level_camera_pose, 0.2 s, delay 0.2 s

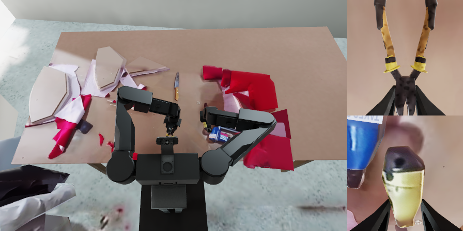R 197 1143 569, 0 98 18, -100 0 0, 42. L -31 1148 494, -10 93 -36, -97 -1 24, 25. Camera 1201, -1 88 47, 100 2 0
R549786392500598518400500500042 L492787373490593464403499524025

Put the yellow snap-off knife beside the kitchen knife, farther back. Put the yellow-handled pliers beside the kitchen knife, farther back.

R549785392500598518400500500000 L492786374491593463403500524000
